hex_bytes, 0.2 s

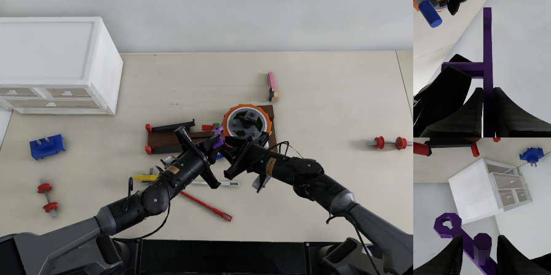R 16 737 273, -78 39 50, -62 -32 -72, 28. L -6 701 271, 62 32 72, -49 -56 67, 8. Camera 989, -4 93 37, 100 4 0

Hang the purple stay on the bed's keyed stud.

7FA7FA800800800800B46800800800800800800FFF
